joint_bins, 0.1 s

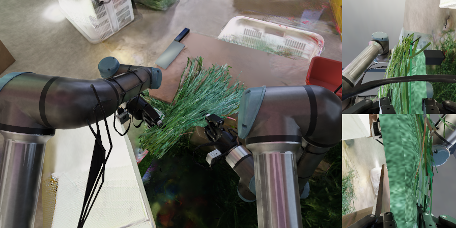R joints 92 -23 117 -274 -56 99, 576 -3 51, 81 58 0, 9 -13 99, 33. L joints 80 -33 70 -42 -146 86, 506 129 61, -68 -73 -4, 3 4 -100, 41. Camera 10 -2 853, 58 12 -81, 7 -99 -9

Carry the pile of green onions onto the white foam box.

128 128 128 128 128 128 0 128 128 128 128 128 128 6
